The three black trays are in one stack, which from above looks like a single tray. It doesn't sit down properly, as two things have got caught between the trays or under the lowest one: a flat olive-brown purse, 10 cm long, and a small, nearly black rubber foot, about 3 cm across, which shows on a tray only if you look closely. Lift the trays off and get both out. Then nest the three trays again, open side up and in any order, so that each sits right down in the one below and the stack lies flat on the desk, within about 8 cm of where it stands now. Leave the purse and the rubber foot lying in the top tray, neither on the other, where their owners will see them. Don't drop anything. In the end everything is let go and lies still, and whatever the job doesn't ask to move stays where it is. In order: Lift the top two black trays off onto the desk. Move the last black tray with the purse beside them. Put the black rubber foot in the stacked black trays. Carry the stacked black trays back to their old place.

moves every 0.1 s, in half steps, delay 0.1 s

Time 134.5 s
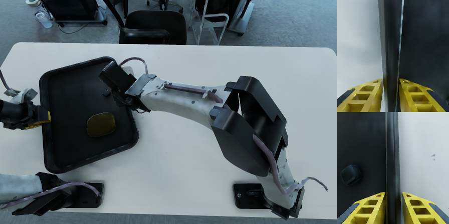C567 R454628323460580545591527532019 L387627295525597507591474533019

R498496500 L497500504
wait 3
R512498500 L513500505
R526498501 L527500506
R550502504 L548502506
R567506503 L565506501496496499490
R578514499494496499490 L581514492493494496490
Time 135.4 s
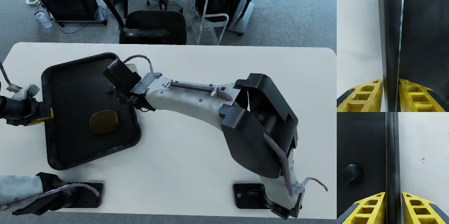C567 R458625325461578548591527531019 L391625298524596511592474529019

R582520498492494498490 L586518487489492496490
R584522497492494500490 L589518485488492498490
R584522497492492500490 L589518485488490498490
R584522497492492500490 L589518485488490498490
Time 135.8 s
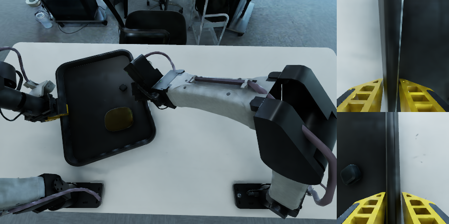C567 R472624327461578548592526531019 L405624301524596512592473528019

R582524496492492500490 L587520483486490497490
R581526494492492500490 L585522483486490497490
R579528492491492502490 L586522481486490497490
R579528492491492502490 L584522480486490499490
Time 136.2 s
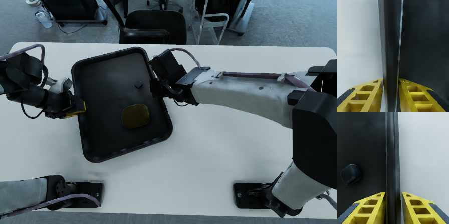C567 R487624329462579549592525531019 L420624303525596512592473528019

R579526494491492502490 L584522480486490499490
R577526493491492502490 L582522480486490499490
R577526493491492502490 L582522480486490499490
R575528493491492502490 L581522482486490499490
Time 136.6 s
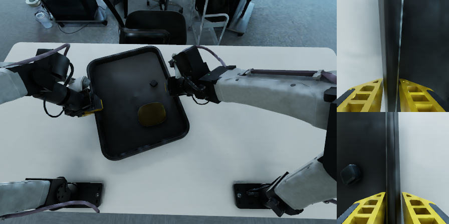C567 R502623331462579548592525531019 L434624305525596512592472529019

R577528493491494502490 L580522486486490499490
R578528496491494502490 L582522490488492500490
R580528498491496504490 L582522496487494502490
R582526498493496505490 L584520499487494502490
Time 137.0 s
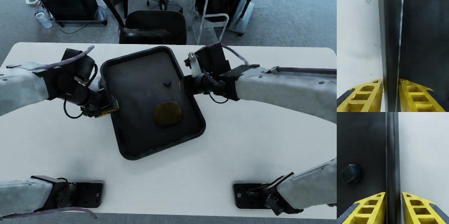C567 R515624332462580546591525532019 L448624305525596511591472531019

R582524498493498503490 L582520500487494502490
R582522496493498503490 L582520498490494500490
R580522498493498503490 L580520500490494500490
R552522494495498505490 L554520497489494502490
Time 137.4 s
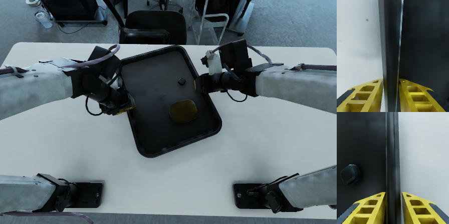C567 R529624333462580546591525532019 L463624306526596511591472531019

R546526495495498505490 L546524497489494502490
R542530494495498505490 L544526497489496502490
R546530495495498505490 L545528499491496502490
R534528495495498505490 L533528497491494502490
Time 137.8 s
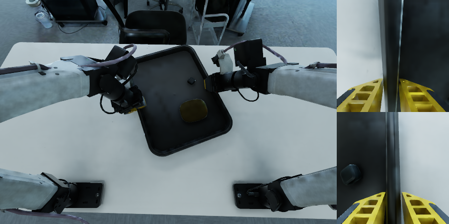C567 R538625335462580546591525532019 L471625307526596510591472531019

R524532493493496505490 L524530495491494502490
R518536491493498505490 L518534493491496504490
R516540491493498507490 L515536495491496504490
R512544490493498507490 L513536495491496504490
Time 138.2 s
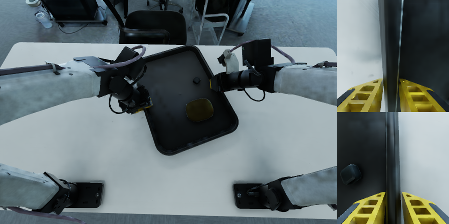C567 R543625335463580546592524532019 L476626308527596510591471531019

R506542489493498507490 L506534493491494504490
R500544490493496507490 L502538492491494506490
R498550491492496509490 L498540491491494506490
R496554489492496509490 L498544491491494506490
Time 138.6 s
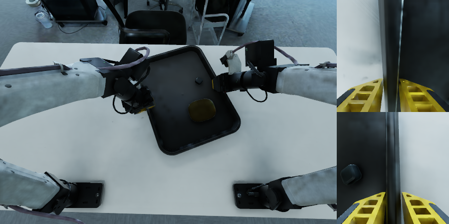C567 R545626336463580547592523532019 L478627309528596511591470530019

R495554487490496508490 L494542489489494506490
R493550484488496508490 L493538486489494506490
R491546484488496508490 L491536486489494506490
R491546486488496508490 L491534486491494506490
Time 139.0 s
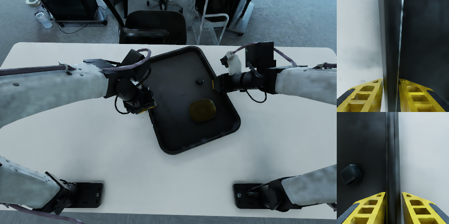C567 R546627336463580548592523532019 L479629309528595510590470531019

R491544486488496508490 L491534486491494506490
R491544486488496508490 L491534486491494506490
R491538484490498508490 L491530486491496506490
R491524484493498507490 L490520488493496505490
R492512488495498505490 L491512492495496503490
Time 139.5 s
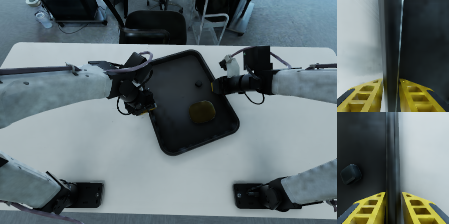C567 R546632335462581545591525532019 L479632308527596508591472532019

R493504494 L493508496
R493500496 L494506499
R493500496 L494504499
R493500496 L496504499
R495498497 L496504499
R496498499 L496504499
R496498499 L496502499
R494498499 L496502499
R494498499 L496502501
R496498499 L496502499
R496498499 L496502499
R496498499 L496502499
R496498499
R496498499
R496498499500500502523 L498502500500500502524
R496498499500500502523 L498502500500500502524
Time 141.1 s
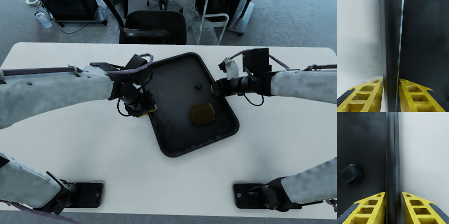C567 R546633334461581544591526532021 L479632307526596506590473533021

R500498500500502502518 L498502500500502502517
R509502504 L500502498502510500500
R511504504499506494500 L503500496502510500500
R512504502499504494500 L503502496502510500500
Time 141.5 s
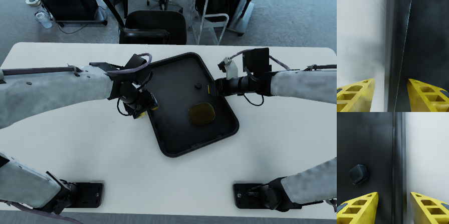C567 R544632334457580543589530534041 L479633307526596507589474538041

R515490505499504494500 L499488496502510500500
R515478505501504494500 L495476495500508500500
R516454509 L489456494
R520428520507502497500 L490432500
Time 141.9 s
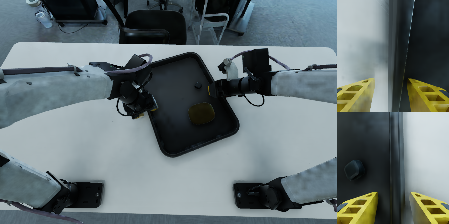C567 R545633332459582540590530531041 L477633305524597504591476535041

R525404529511502498500 L494410507509502494500
R525396536515500499500 L494404507509502494500
R524396531515498499500 L493404505507502493500
R523398527513496498500 L491408504507502495500
